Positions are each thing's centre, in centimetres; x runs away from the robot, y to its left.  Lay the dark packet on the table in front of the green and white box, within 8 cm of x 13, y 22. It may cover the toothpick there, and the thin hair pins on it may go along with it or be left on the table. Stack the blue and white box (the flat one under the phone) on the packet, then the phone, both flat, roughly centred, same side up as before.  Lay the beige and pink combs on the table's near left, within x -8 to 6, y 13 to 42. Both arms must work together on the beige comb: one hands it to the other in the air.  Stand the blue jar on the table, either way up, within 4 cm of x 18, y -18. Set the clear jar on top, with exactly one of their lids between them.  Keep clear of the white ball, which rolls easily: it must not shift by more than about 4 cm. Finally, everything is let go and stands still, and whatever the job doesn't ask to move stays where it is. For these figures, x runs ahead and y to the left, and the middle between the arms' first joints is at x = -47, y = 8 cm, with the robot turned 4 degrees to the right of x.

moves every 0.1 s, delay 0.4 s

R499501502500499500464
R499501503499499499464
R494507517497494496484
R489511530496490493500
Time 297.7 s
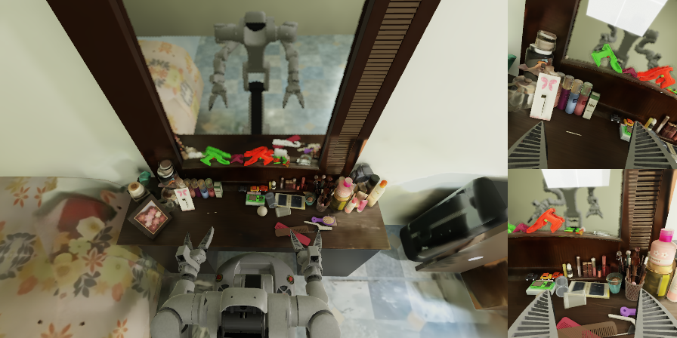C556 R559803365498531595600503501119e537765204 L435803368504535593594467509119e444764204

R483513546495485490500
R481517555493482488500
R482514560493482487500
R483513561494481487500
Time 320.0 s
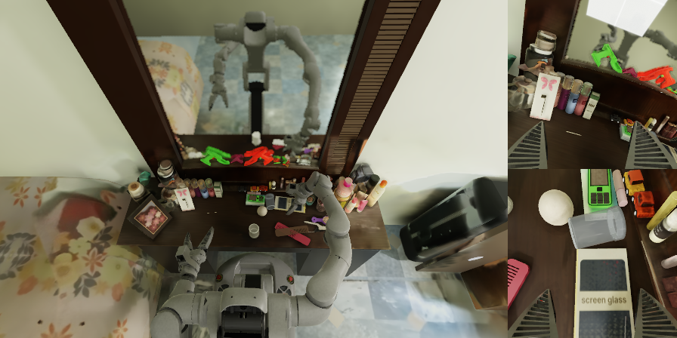C556 R548859429459591505514501599118e580761341 L435803368504535593594467509119e444764204

R500500500500500500500
R500500500
R502502499
R503502500
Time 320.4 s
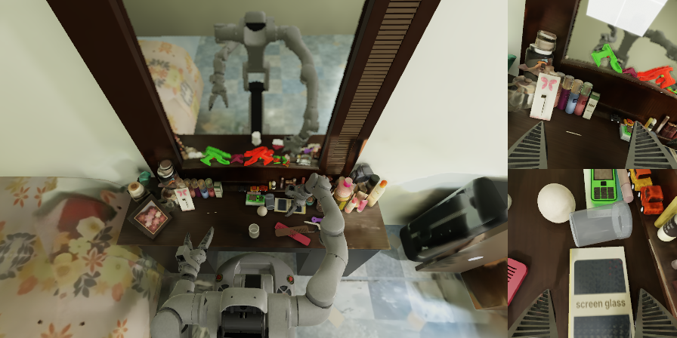C556 R547863427458591503514503599118e577762341 L435803368504535593594467509119e444764204

R502502500
R502501500e495502501
R502501500e495502501
R502504497e496501501
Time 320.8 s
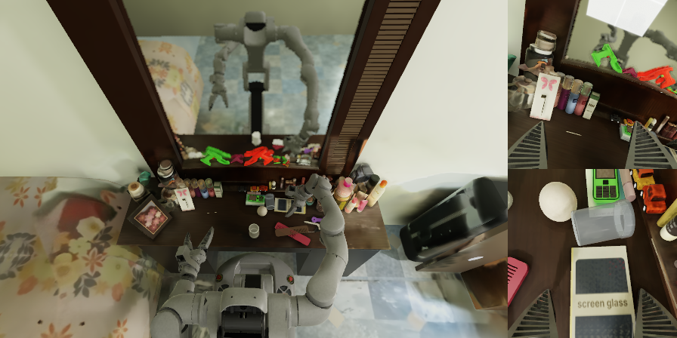C556 R547863427458591503513502599118e577762341 L435803368504535593594467509119e444764204

hold
hold
hold
hold
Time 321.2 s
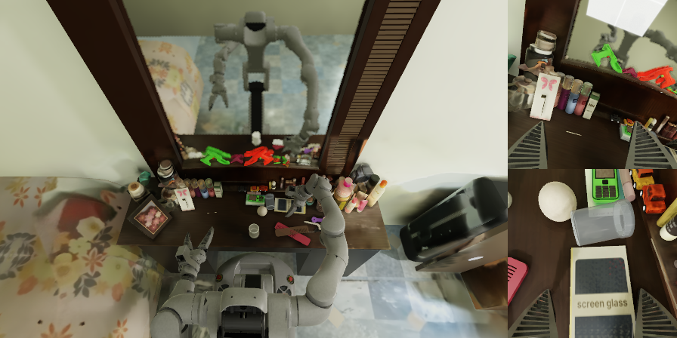C556 R547863427458591504513502599118e577762341 L435803368504535593594467509119e444764204

R501498501500499499500
R501497501501497499500
R501498501501497499460
R501498502501499499460
R500500500500500500500
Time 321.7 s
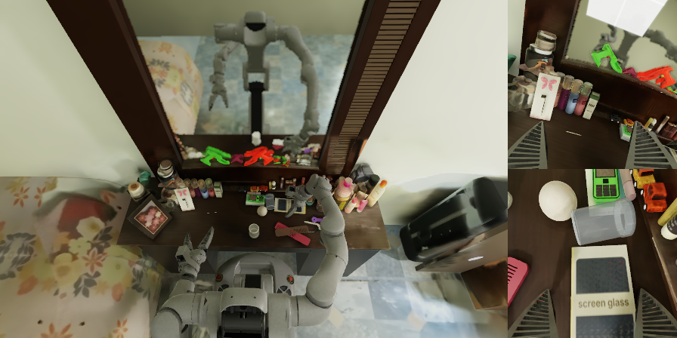C556 R547863427458591503514503599118e577762341 L435803368504535593594467509119e444764204

R500500500500500500514
R500498501500500500514
R500499501500500500510
hold
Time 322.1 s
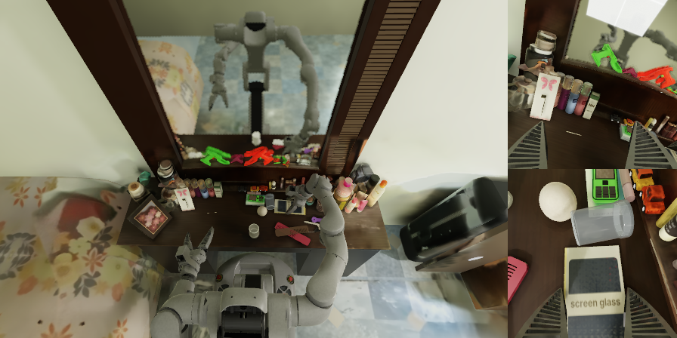C556 R547863427458591504513502599085e577762341 L435803368504535593594467509119e444764204

hold
hold
hold
hold
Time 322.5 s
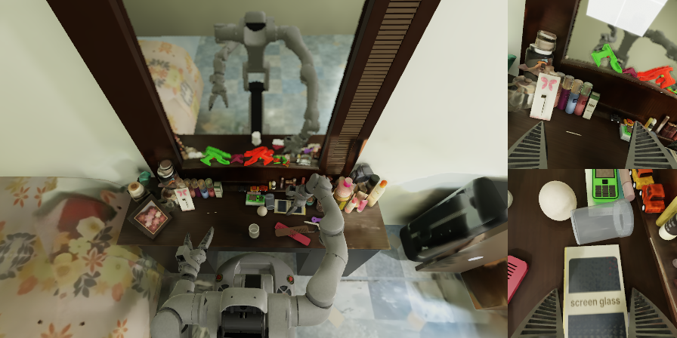C556 R548863427458591504513502599098e577762342 L435803368504535593594467509119e444764204

hold
hold
R499498498501498500500
R499496496501495499500
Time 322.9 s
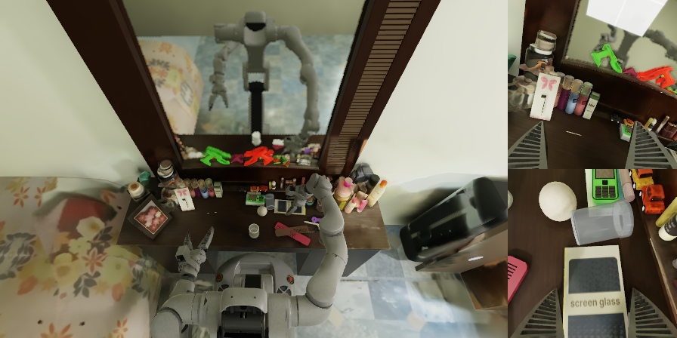C556 R547862427458591504513502599098e577762342 L435803368504535593594467509119e444764204

R502496496501497499500
R500498495
R502500497500501499474
R502500499500501499474
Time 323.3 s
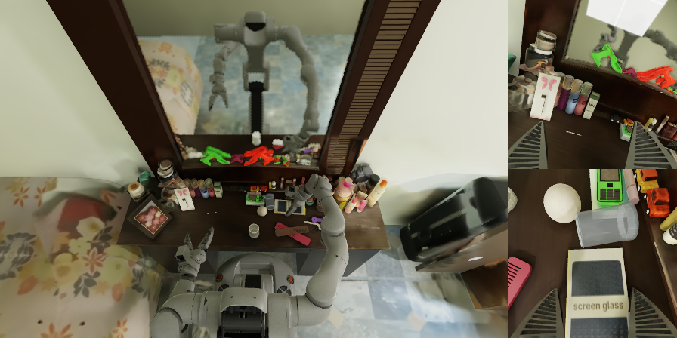C556 R546862426457590503511502599098e577762341 L435803368504535593594467509119e444764204

R502499501501501500489
R502499501501501500490
R503499501500501500490
R503499502
